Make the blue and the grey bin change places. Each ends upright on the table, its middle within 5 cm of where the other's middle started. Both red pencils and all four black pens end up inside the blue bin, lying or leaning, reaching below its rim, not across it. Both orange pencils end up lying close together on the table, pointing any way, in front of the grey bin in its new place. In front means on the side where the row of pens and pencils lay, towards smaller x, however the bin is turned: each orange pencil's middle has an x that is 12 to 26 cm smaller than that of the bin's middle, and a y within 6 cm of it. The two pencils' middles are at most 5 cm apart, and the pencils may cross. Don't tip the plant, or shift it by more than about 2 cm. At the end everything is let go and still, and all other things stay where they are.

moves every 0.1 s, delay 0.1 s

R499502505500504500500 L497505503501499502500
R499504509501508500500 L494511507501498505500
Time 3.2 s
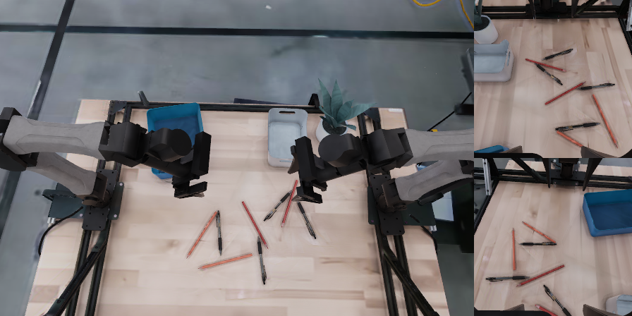C565 R543697319427568495492499600073 L487699324571571497495501400073

R497510520502517500500 L485524515502495511492
R496516531503525500500 L477538521503492517492
R495524543504535500493 L466556532505489526489
R496534553504543499493 L456574539507486533495
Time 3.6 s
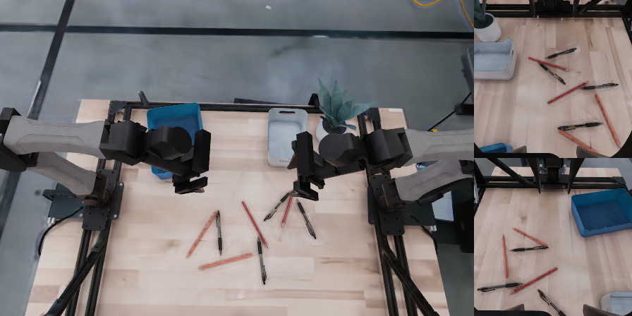C565 R541696323425565505505498600072 L486700327569572500498501400062

R496540558504548498493 L448583543507486537489
R495542559505550497500 L444584544507487537500
R496543559505550497494 L445572541506490531493
R498541559505550498500 L450561537505493525500
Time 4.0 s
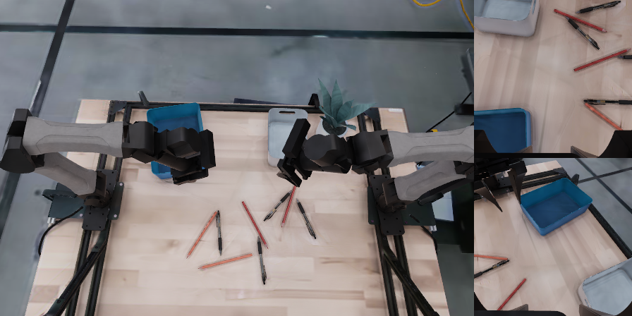C565 R539702336431564534541495591063 L477717338550586511511506401048

R499536559506550499494 L459546528503497518500
R498530558507550501500 L469536521502500512500
R498526556507550502495 L481525513502501508500
R504527555507549500500 L488518507501502506500
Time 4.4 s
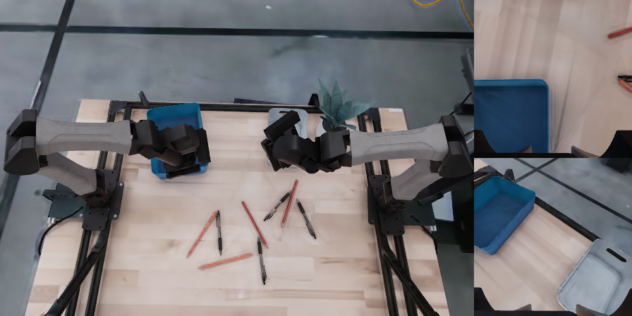C565 R534714355460563567582491557055 L465731348534593517516512402049

R509531554506545498495 L492512503501502505500
R513535552505541496500 L492512502500501505500
R515536547504532494500 L491513502500500505500
R514535542503525494500 L491513502500500505500
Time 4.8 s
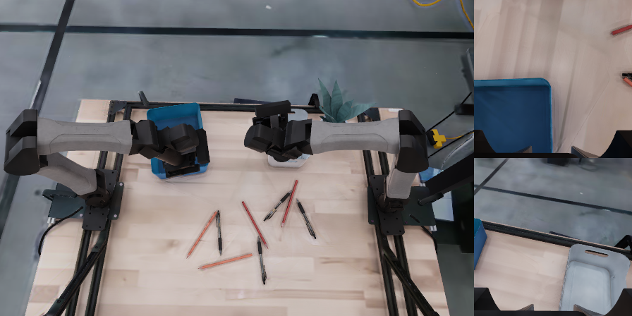C565 R531720370487559580598494521050 L465731349534593517515513402049

R514530531502515493500 L491512501500500505500
R512525523502508493500 L492510501500500505500
R510518512501504493500 L495506501500500503500
R507515506501502494500 L497503501
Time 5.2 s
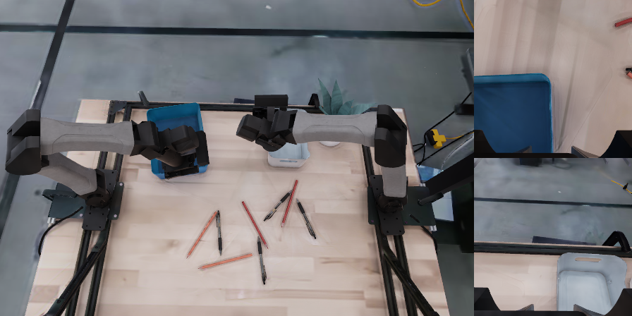C565 R533727383504558582600493500049 L463734349531594516514513402049

R505515503501501494500 L498501501
R505515502501501494500
R505515502501501494500
R505515502500501494500
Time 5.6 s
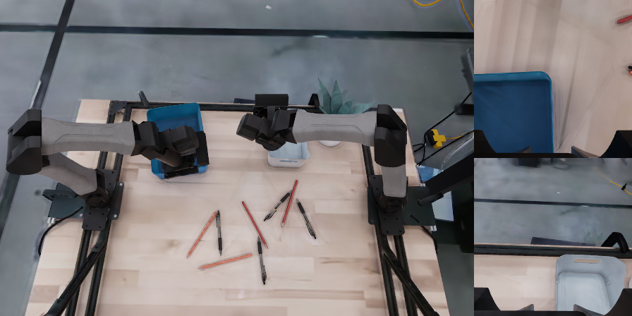C565 R533727383504557582600493500049 L463734349530594517514513402049

R504513501500501495500
R504508501500501497500
R503502501
R503500501
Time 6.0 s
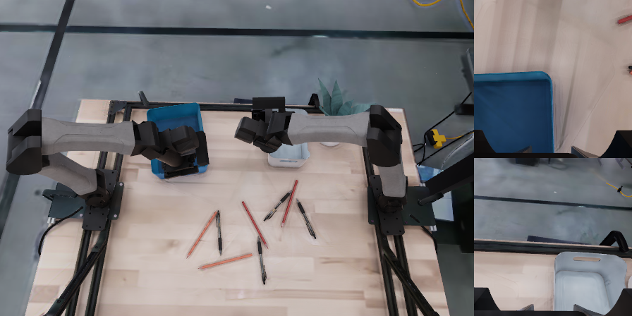C565 R533731384507557582599489499049 L463734349530594517514513402049

R502500500
R502500500
R502500500
R502500500
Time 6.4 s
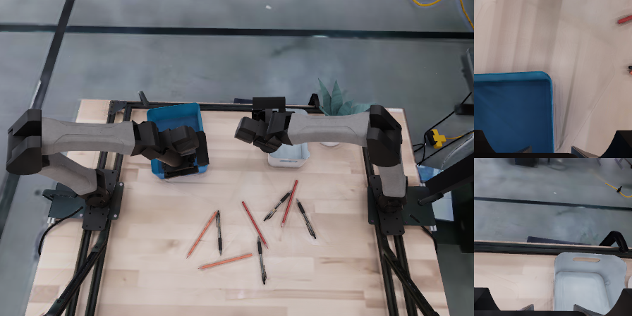C565 R533731384507556582599489499049 L463734349530594517514513402049

R502500499
R502500499
hold
hold
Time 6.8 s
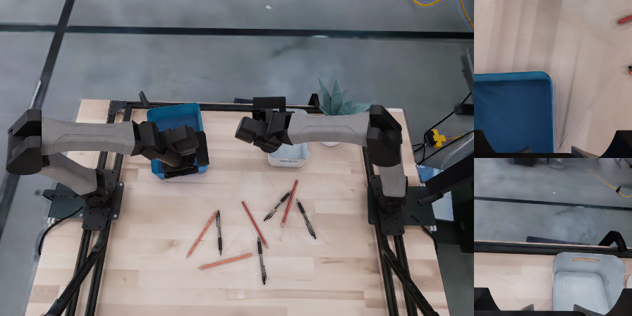C565 R534731384508557582599488498049 L463734349530594517514513402049

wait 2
R500507497 L502506500500498500500
R500515494 L505512501
R502529493500501500500 L506524503500497500500
R504543493 L508531505500497498500
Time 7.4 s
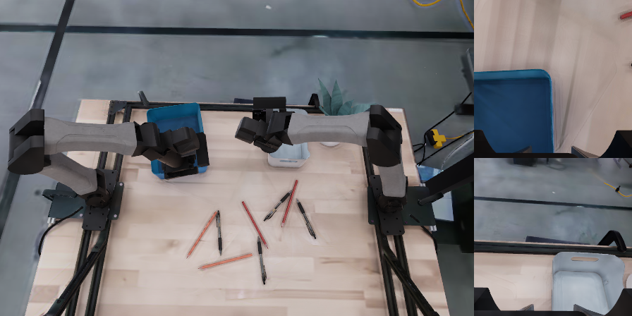C565 R535731384509557582599488498049 L462737349528595517514513402049

R502542495500501500493 L509532506501497497500
R498535496500500502493 L511529507501497495500
R493518497501499504500 L514520507501498493493
R491509498502499505500 L515513507502498493493
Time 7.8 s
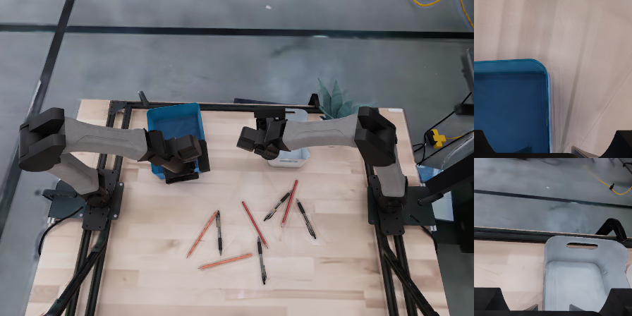C565 R538742383513557581599483496039 L460747350523596516514513402049

R492506498501499505460 L515504505502499493460
R494506497501499504460 L514500503501499494460
R495507497501499503472 L511498503501499495472
R496507496501499502494 L509498502501499496494
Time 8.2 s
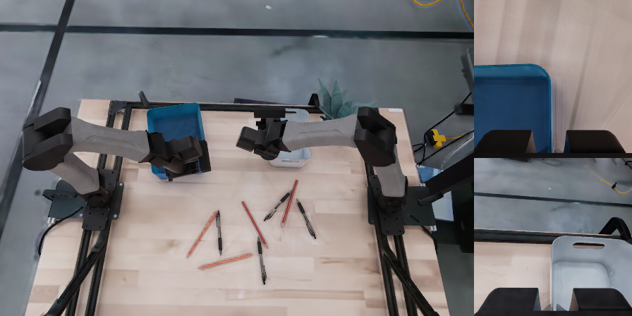C565 R537742383511557581599486496007 L461751351526595517516513402006

R496506496 L508498502501500497500
R497506496 L508498502501500497500
R497506496 L508498502501500497500
R497501494497498502499 L509496502501500497498
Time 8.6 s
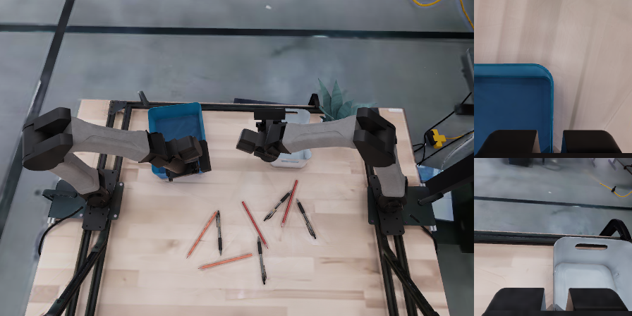C565 R537742383511554583599487496001 L462751351527595517516513402002

R496497491497498501499 L508494501500501497498
R496488483497495501499 L507491501500502498498
R495480475496493501499 L508489500500503498498
R496470460496488501499 L513480501500508498498
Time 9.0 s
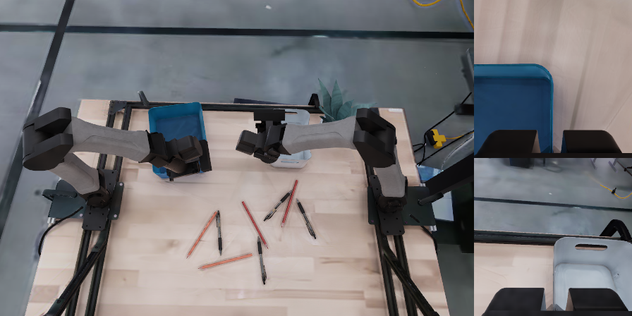C565 R536742383511554584599487496001 L462751351528594518517513402002

R498461449497485501499 L517472501500513498498
R503458438498481500499 L524464501500521498498
R504459432499479500499 L526462501499527500498
R507468426499476498499 L525468500499533502498
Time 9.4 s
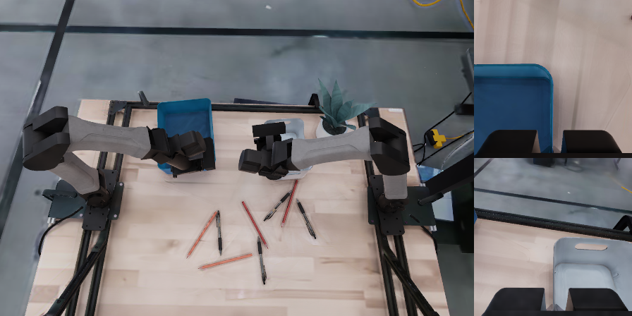C565 R532736364493556583598490514001 L469745352533593516507514401002

R509476422499474496499 L524475500499536503498
R510480421500473496499 L518483499498534504498
R509481421500473496499 L515486499498531504498
R508479424501474497499 L511488499498525504498
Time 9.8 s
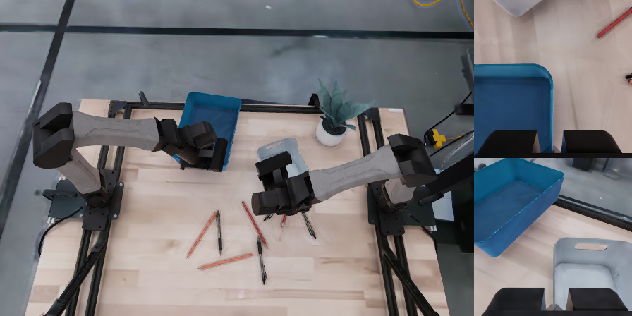C565 R531732336469556577590491542001 L478738354536593506478515404002

R507479428501475497499 L508488498498521502498
R508479440501479497499 L504490497498514502498
R506478450501482498499 L501491497498509501498
R504477467501487498499 L500492497498506501498
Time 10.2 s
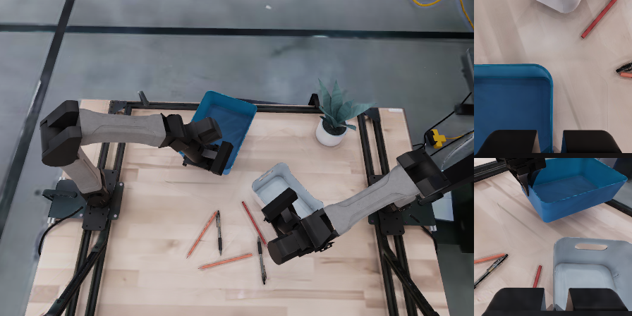C565 R532732312452556567577490563001 L481737354535594500462514408002

R501476477501490499499 L500491497498504500498
R499478489501494499499 L501491497499503500498
R500480496501497499499 L501491498499503500498
R499480500 L502492498
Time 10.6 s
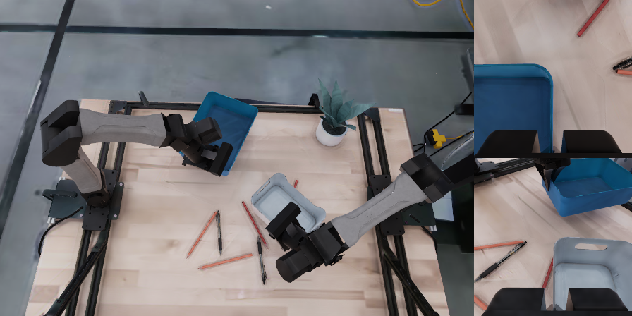C565 R533731302445557561569490572001 L481737354534594499459513410002

R499481501 L502494499
R500481501 L500497499
R501482501 L499499499
R501484501
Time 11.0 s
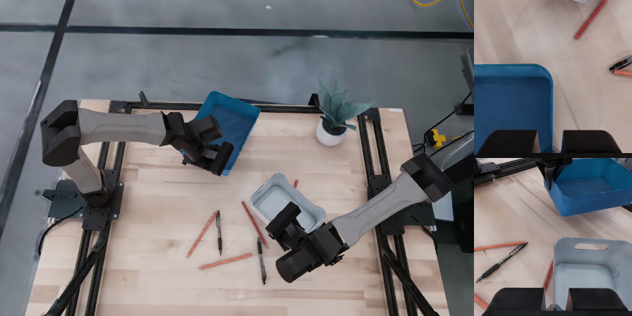C565 R532729302445557561569490572001 L481736353534594497458513410002

R502489502
R503492503
R501494502
R500495501
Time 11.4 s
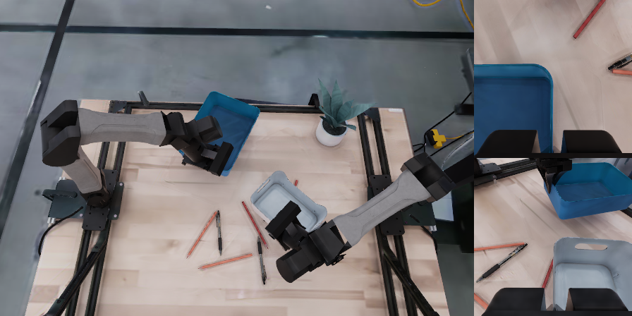C565 R533727302445557561568487573001 L481736353533594497457512410002

R499498500
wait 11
L504499500500502499498
L507499500500505499498
L515499500500511499498
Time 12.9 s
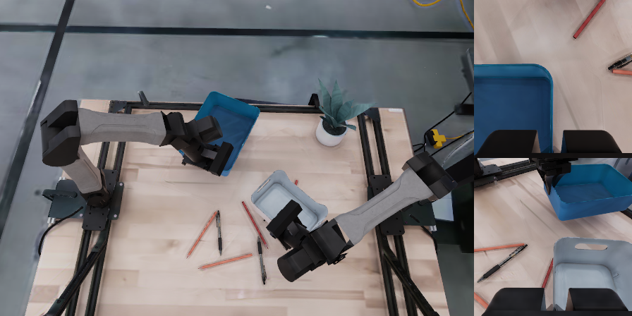C565 R533726302445557561567488573001 L481736353533594497457512410002

L522499500500517499498
L530502501499524501498
L531508500499530503498
L529512504498534505498
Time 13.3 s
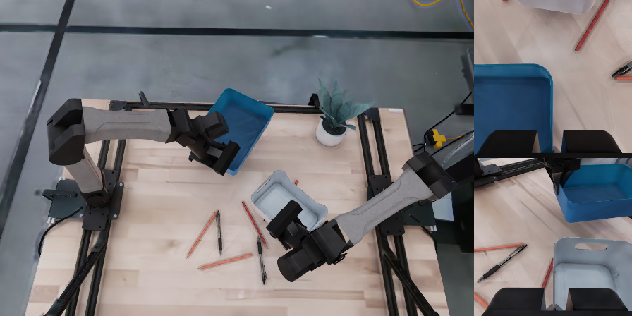C565 R533726302445557561567488573001 L490733355537593494446516418002

L526513508498537506498
L524514517498538505498
L522515525498538505498
L519519529498537505498
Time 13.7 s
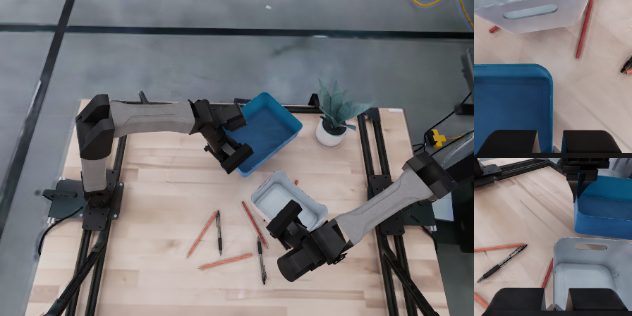C565 R533726302445557561567488573001 L502733360533593484422517440002

L517522530497535506498
L516527524496531506498
L516530519496527506498
L514533510495520506498
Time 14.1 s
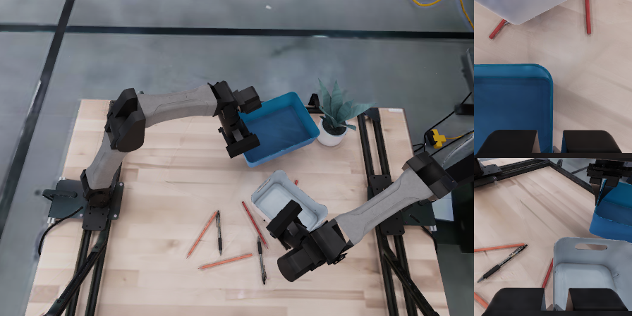C565 R533726302444557561567488573001 L512736373527594478408518465002

L512535504494515506498
L507533499494510506498
L504531497494506505498
L499525495494504505498
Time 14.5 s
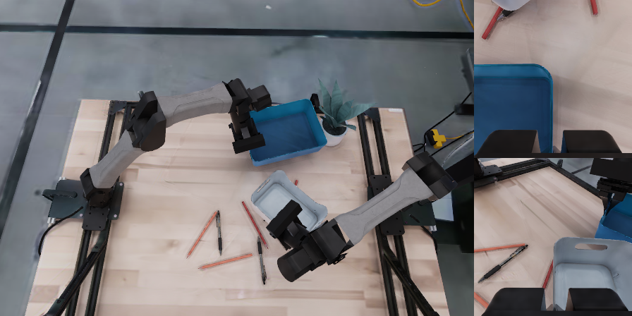C565 R533726302444557561568488573001 L519743377522594475404517477002

L498521495494502504498
L497517495495502503498
L496516494495502503498
L496517494495501503498
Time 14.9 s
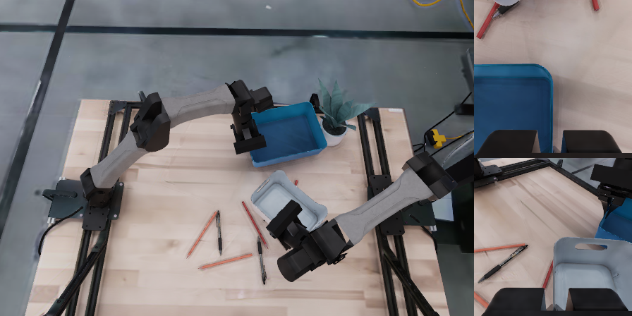C565 R533726302444557561568488573001 L519745377521594474404516479002

L495519494494501504498
L494523494494501505498
L494526493494501505498
L493526493494501506517
L493524493494501505517
L494520494494501505540
